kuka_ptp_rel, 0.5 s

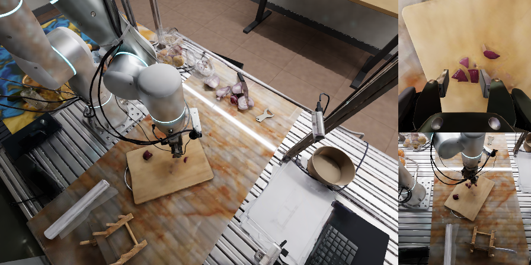R joints 13 -13 13 142 -5 64 -21, 388 82 55, 0 0 -100, 78 -63 -1, 46. Camera 658 -83 790, -31 34 -89, 75 67 0

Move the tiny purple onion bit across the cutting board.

PTP_REL {A1 1.84, A2 -0.16, A3 -1.18, A4 -0.01, A5 -0.26, A6 0.59, A7 -1.26}
GRIP(45.9)
